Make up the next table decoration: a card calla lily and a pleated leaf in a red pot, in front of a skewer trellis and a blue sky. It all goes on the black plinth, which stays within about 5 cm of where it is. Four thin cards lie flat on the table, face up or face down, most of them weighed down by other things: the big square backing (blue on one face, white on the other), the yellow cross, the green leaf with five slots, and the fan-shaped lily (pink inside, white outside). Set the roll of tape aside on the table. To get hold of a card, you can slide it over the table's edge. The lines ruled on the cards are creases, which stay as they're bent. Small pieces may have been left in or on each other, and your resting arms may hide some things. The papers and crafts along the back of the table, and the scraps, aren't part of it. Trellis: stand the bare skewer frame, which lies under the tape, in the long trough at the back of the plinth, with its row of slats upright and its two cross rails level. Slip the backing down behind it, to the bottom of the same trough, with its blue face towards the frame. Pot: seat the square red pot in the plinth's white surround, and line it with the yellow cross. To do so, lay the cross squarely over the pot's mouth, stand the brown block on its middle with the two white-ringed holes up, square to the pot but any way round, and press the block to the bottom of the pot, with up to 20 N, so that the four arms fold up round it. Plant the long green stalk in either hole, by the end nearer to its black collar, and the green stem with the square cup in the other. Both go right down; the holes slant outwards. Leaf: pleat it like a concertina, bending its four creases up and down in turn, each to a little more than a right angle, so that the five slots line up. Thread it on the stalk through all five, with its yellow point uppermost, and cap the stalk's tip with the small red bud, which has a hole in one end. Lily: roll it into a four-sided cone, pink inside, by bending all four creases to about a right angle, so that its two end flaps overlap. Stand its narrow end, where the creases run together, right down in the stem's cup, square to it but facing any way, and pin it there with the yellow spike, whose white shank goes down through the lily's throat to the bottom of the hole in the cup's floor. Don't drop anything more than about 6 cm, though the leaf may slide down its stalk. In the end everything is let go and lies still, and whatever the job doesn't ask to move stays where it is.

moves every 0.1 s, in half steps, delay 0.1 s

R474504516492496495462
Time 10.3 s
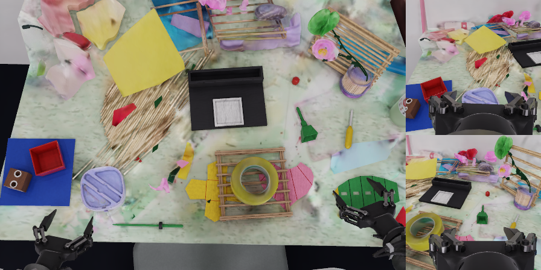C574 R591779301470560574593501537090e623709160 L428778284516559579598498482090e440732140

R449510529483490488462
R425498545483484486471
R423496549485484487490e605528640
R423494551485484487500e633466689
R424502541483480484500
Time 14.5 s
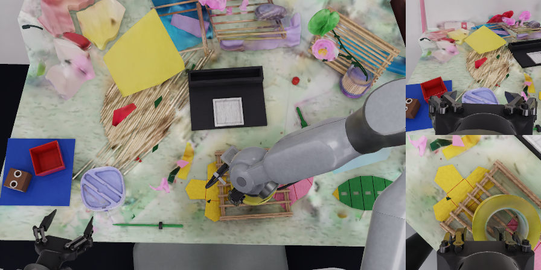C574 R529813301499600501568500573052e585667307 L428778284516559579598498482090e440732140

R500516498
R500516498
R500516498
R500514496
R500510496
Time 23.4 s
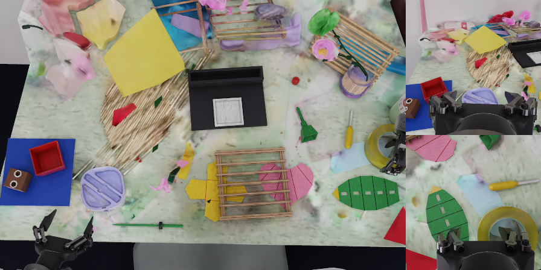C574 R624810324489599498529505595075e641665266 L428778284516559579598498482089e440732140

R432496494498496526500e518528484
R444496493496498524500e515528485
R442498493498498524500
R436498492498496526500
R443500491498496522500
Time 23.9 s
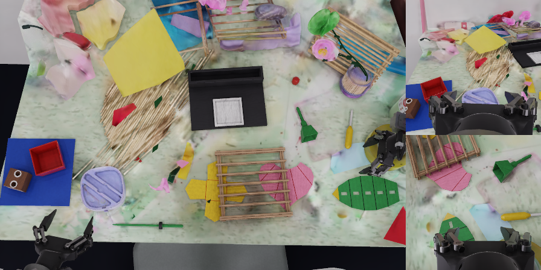C574 R607808323468595495524513596079e643670264 L428778284516559579598498482089e440732140

R447500491498496522500
R435498488498496526500
R447502489498496522500
R447504487498496522500
R437502486498494526500
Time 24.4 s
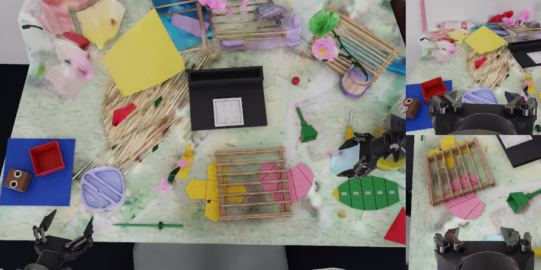C574 R592807321449585492516518597079e643674266 L428778284516559579598498482089e440732140

R447504487498494520500
R449506485498494520500
R437502484500492526500
R447506485498494520500
R448510481498492520500
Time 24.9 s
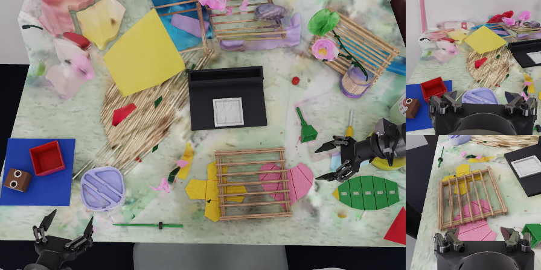C574 R575807318431571489506521597079e641680272 L428778284516559579598498482089e440732140

R438508480502488526500
R454512480500492518500e490536517
R456520476502490518500e491542515
R442518473508486525500
R460520474503490516500
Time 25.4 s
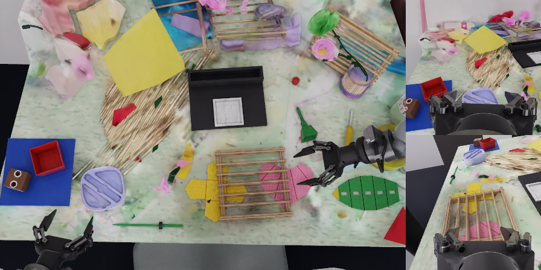C574 R561808314418555484492517598079e638688276 L428778284516559579598498482089e440732140

R474532476509490509500
R480540480517490510500e498544498
R480542474513490507500e503550492
R483532490509500507500
R484524504506508505500
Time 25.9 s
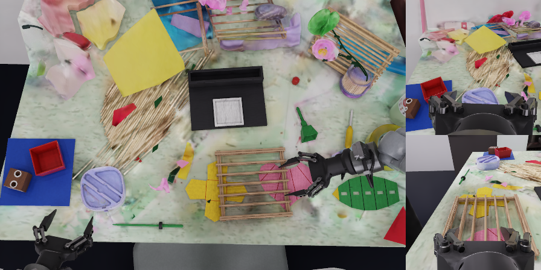C574 R555816310415551484484505599079e636697278 L428778284516559579598498482089e440732140

R486520505504508502500
R486514503504504502500e512524479
R486510501504504502500e514526475
R492510503504506502500
R494512499502506500500
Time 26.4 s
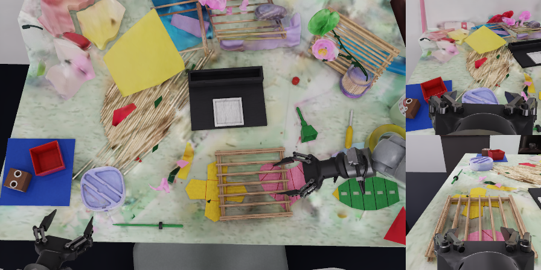C574 R552819311414550490489501599079e637702275 L428778284516559579598498482089e440732140

R492510501504504502500
R490508501e508520483
R496508500e508518483
hold
R506504499
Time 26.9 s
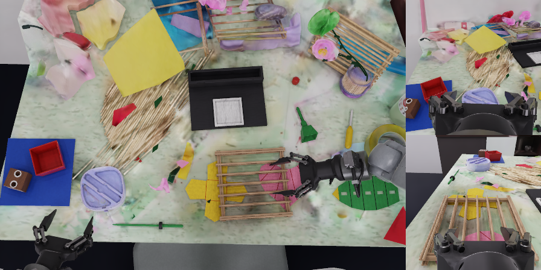C574 R550820312413549493491499600079e638705273 L428778284516559579598498482089e440732140

R504504498
R502504498
R502502498
hold
hold
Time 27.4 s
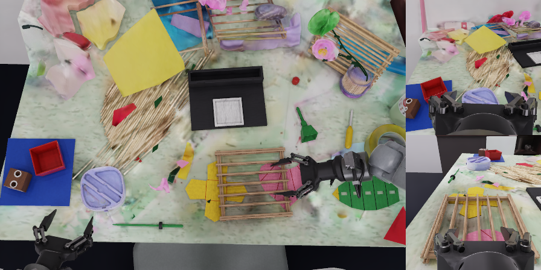C574 R551821311413549493491499600079e638706273 L428778284516559579598498482089e440732140

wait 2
R488510499500502500500
R478520498
R475522492
R478518494e496522496
R488510499e503518486
R488506499
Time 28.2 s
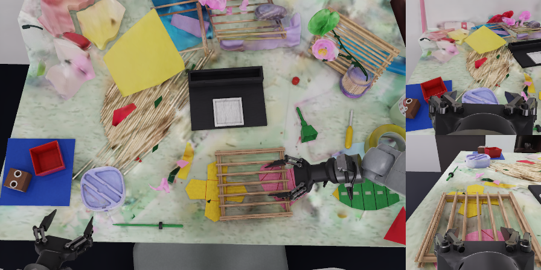C574 R546824311413549493492499600079e637709274 L428778284516559579598498482089e440732140

R492508497
R488508497
R486506499
R486506499e501516490
R486506499e503516488
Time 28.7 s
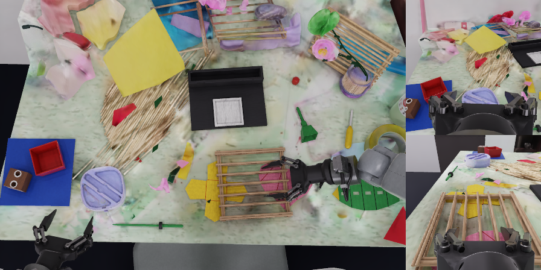C574 R544826311413549493492499600079e637711273 L428778284516559579598498482089e440732140

R492504497500502500470
R500504498500500500470
R500500500500500500478
R500500500500500500486
R498500500500500500486
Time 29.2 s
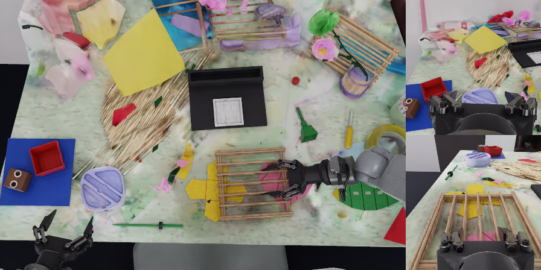C574 R543827311413549494492499600063e638711272 L428778284516559579598498482089e440732140

R498500500500500500486
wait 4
R498458504502498498490
R497416508504496496490
R493414533515488491490
R489438555524482484490
R480450562528478482490
R478452562528478482490
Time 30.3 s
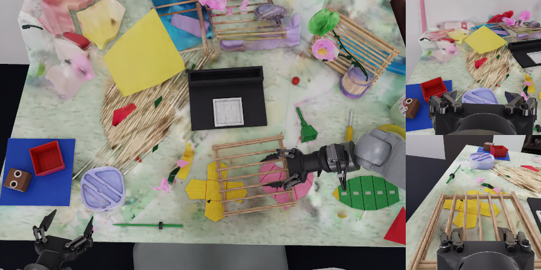C574 R542814316420559491482491598063e640704271 L428778284516559579598498482089e440732140

R476454560526476482490
R474452560526476482490
R474454560526476480490
R475454558526476480490
R475454558526476480490
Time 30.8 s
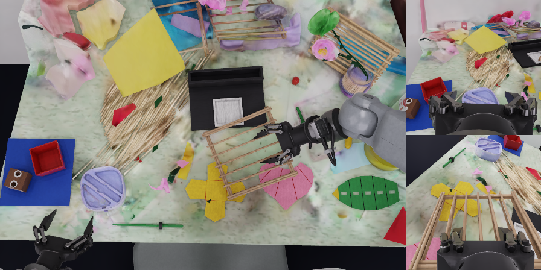C574 R538805330434575491459475588063e637698277 L428778284516559579598498482089e440732140

R475454558526476480490
R475454558526476482490
R475456558526476482490
R477460558526476480490
R477462558526476478490
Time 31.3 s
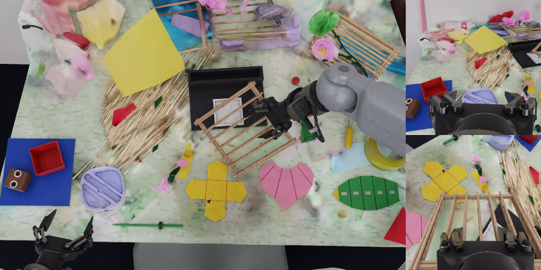C574 R533795345452588498435467568063e629691287 L428778284516559579598498482089e440732140

R477466558524476478490
R477472558524476480490
R477478556526476480490
R479482554524476478490
R479484554524476478490
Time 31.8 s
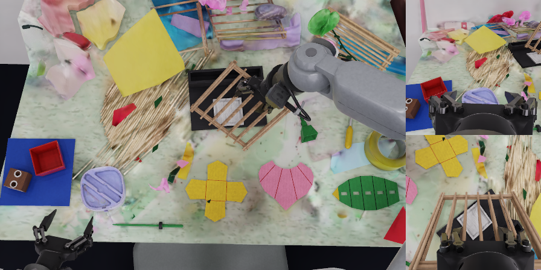C574 R529790358468594509418467548063e619686295 L428778284516559579598498482089e440732140

R479484556524476478490
R477484552524476478490
R479484554524476478490
R479486554524476480490
R479486554524478480490
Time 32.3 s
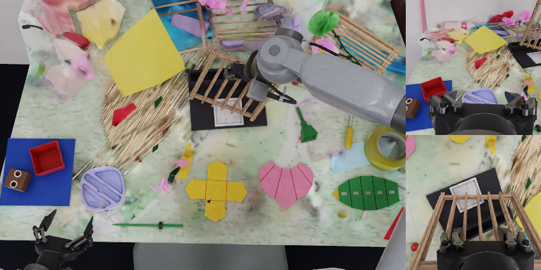C574 R525786372483595525405477523063e608681302 L428778284516559579598498482089e440732140

R479486552524478478490
R479484552524478480490
R485490533515486487490
R489492527511488489490
R491492531513488487490
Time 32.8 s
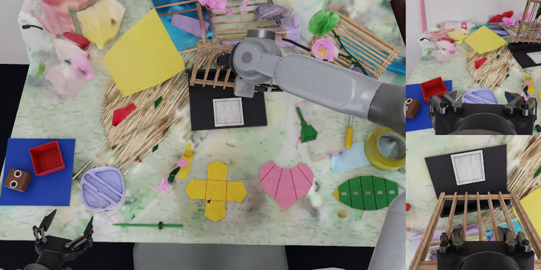C574 R521784383492591540401490503063e598678306 L428778284516559579598498482089e440732140

R489490531513488489490
R490492523511490493490
R495502516507494495490
R497508512505496494490
R497512510
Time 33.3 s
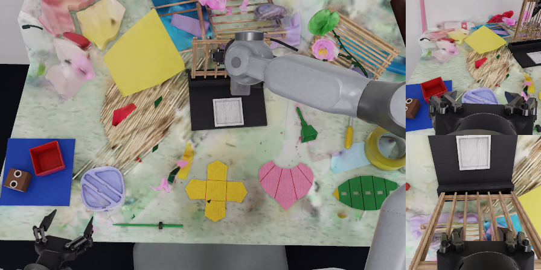C574 R519783388495588547400497495063e594677307 L428778284516559579598498482089e440732140

R497514508502498498490
R499512508504498498490
R499512506504498496490
R500510504
R498506502
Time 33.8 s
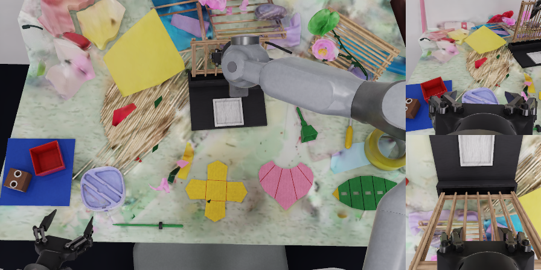C574 R519786390496587550400500492063e592678308 L428778284516559579598498482089e440732140

hold
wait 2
R502504500
R502508500
R502510498
R502510498
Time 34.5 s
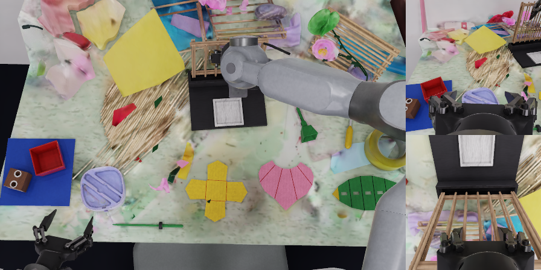C574 R519787390496587550400500492063e591679308 L428778284516559579598498482089e440732140

R502506498
hold
R500504500
R500506500
R502508500
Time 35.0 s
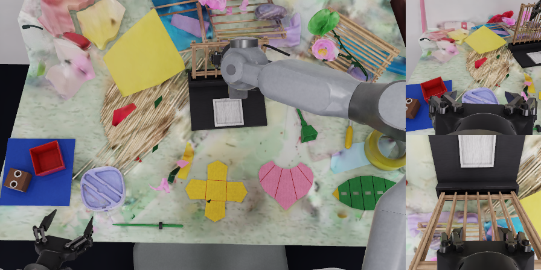C574 R519788390496587550400500492063e591680308 L428778284516559579598498482089e440732140

R500508500
R500510500
R500510500
R500506500
hold
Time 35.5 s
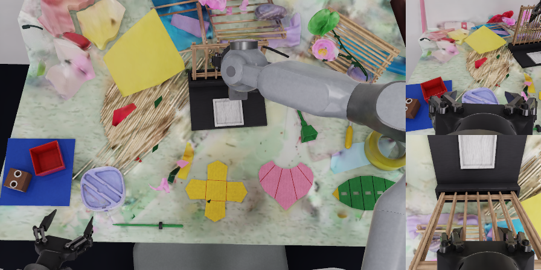C574 R519790390496587550400500492063e591681308 L428778284516559579598498482089e440732140

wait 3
R500510498
R500518498
R500520496
R500516498
R500514500
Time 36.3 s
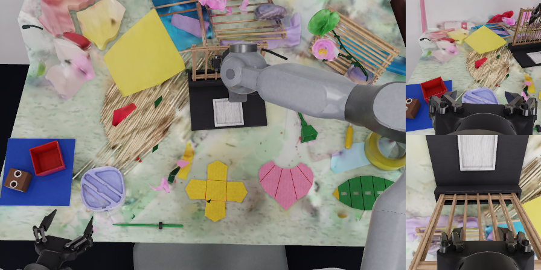C574 R519793390496587550400500492063e590682309 L428778284516559579598498482089e440732140

R500514498
R500512498
R500510498
R502512498
R500508498
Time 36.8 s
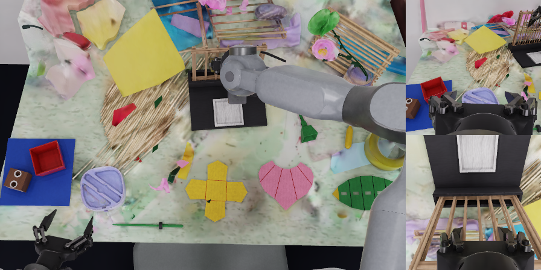C574 R519796389496587550400500492063e589684309 L428778284516559579598498482089e440732140

R500504498
hold
hold
R500502498498498500515
R500502498498498500515
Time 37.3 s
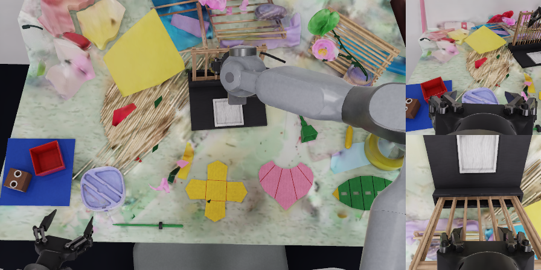C574 R519796389496587550400500492064e589684309 L428778284516559579598498482089e440732140

R502502500500500500513
hold
hold
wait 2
R501478486
R502456474
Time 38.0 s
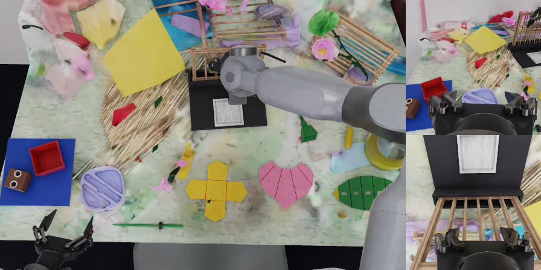C574 R519796388496587549400500492077e590683309 L428778284516559579598498482089e440732140

R503440472
R502436474
R501460486
R500480500
R502496502
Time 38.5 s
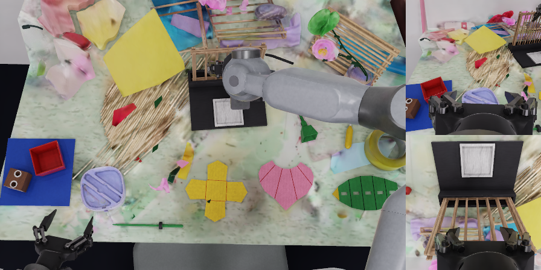C574 R519786383496587549400500492077e595677307 L428778284516559579598498482089e439732141

hold
R500496502
R500496502
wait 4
R526500484497504508500 L487522513498510502500
R549500468494508518500 L475544528496520504500
R568502462492510523500 L465558535496524504500
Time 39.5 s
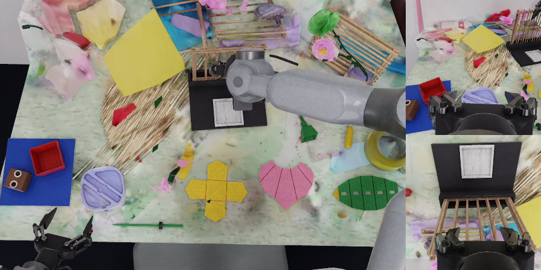C574 R521786381493587549400496493077e599677305 L427780285519560578597499477089e435732143

R572502460492510523500 L465560533496524504500e399492551
R572502460492512521500 L463562533495522506500e400486555
R572502458492512521500 L465560531494522503500
R570502458494512524500 L467560531494522503500
R572504458494512524500 L463558533496522504500
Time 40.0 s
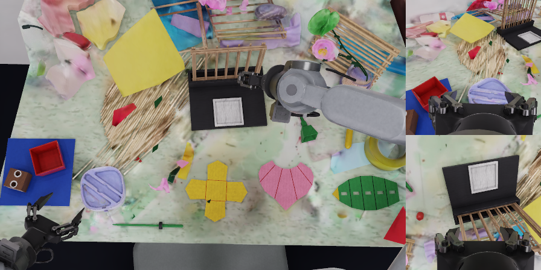C574 R538785370478587544404474503077e624679290 L418795295534564569589501455089e409731159

R572504458492510523500 L463558531494524503500
R570502458492510521500 L461552533493524505500
R572502460492512521500 L461546533495522506500
R568502458492512523500 L463544531496522504500
R572502460494512524500 L463538531494522503500
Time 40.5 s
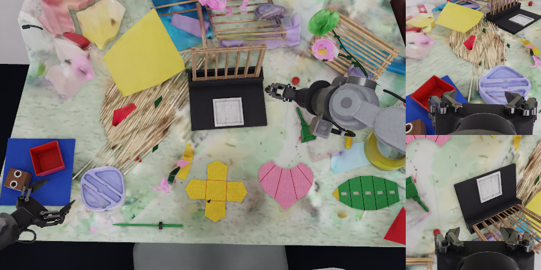C574 R554786360464584541411456513077e641683271 L410807303546567558577502436089e395731178

R572502458494512524500 L461530535493522505500
R572504458492512521500 L461524535495524506500
R570504458492512521500 L461518535495524506500
R570504460492512523500 L459514534495522506500
R572506460492512521500 L460508536495522506500
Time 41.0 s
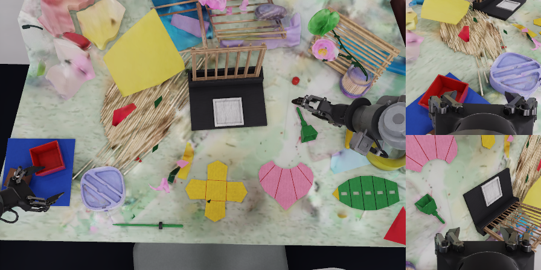C574 R569785350451578539424440523077e651687250 L402812311555572544561502421089e388732198

R574508459492512521500 L460508536496520504500
R566506462492512519500 L467506535496518502500
R561508468495512516500 L471506529496516502500
R545504474495508514500 L478504524498514502500
R530506483495504508500 L487504515500506502500e493486533
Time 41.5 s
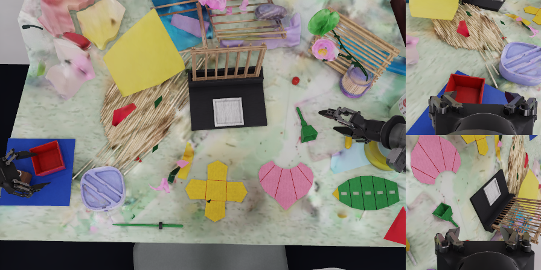C574 R582785343443572540435431532077e654690236 L395813318559574532547501412089e389735216

R513504493 L487504513498506502500e493482535
R500502496 L481506510496512504500
R498504496 L482502518498510502500
R498504496 L489504515500508500500
R498502496 L489502511500506502500e497484532
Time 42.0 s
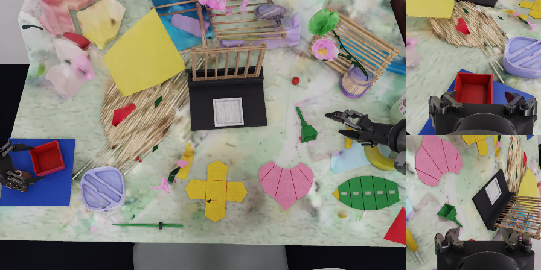C574 R585786342442571540437430533077e655690233 L392814322560575526540501408089e389733226

L491502509498506502500e493480530
L487502507498506502500
L489502507498504500500
L493504507498506500500
L495502506
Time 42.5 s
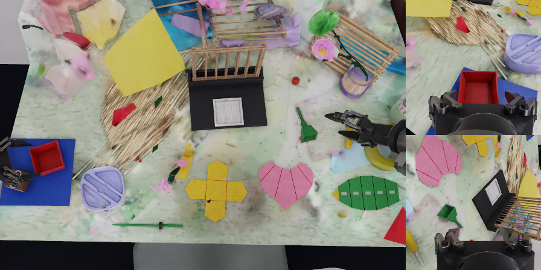C574 R585786341442571539437430534077e655690233 L390814324561576522535500406089e389731233

L498500504e493484505
Le490484499
L494502495
hold
hold
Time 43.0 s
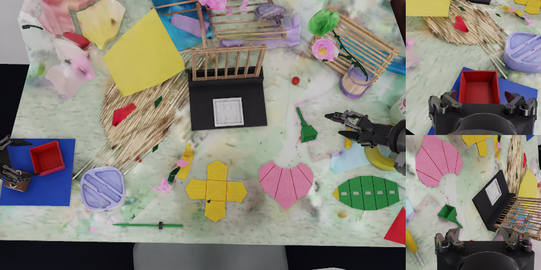C574 R585786341442571539437430534077e655690233 L389814324561576521533499406089e389730236

hold
hold
L508512503
L515520507
L521524508500500500500
L518522504
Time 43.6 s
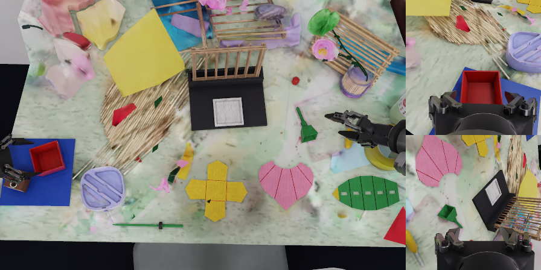C574 R585786341442571539437430534077e655690233 L391816326561576522534500406089e389730236

L510514501e494492499
L512512501e494488501
L506510501
L506510501
L510508505
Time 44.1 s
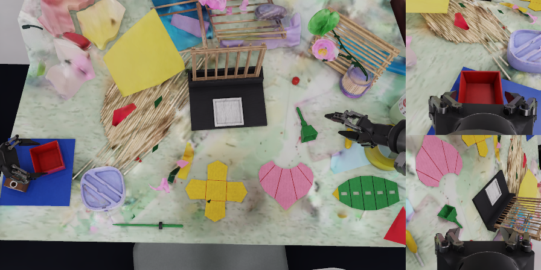C574 R585786341442571539437430534077e655690233 L393820326561576522534500406089e389729237

L512510503
L510512503
L508510501e496492502
L506506499498500500476e494490499
L498500498500500502476
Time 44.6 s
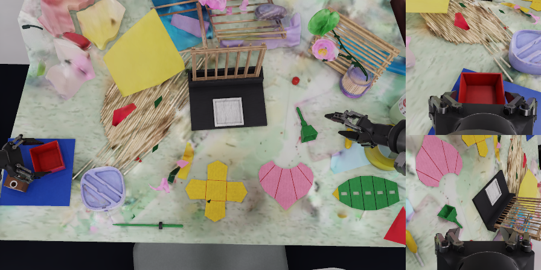C574 R585786341442571539437430534077e655690233 L395822327561576522534500406086e390730238

L500498500500500502483
L502500500500500500487
L502502498500500500487
L502502498500500500487
hold
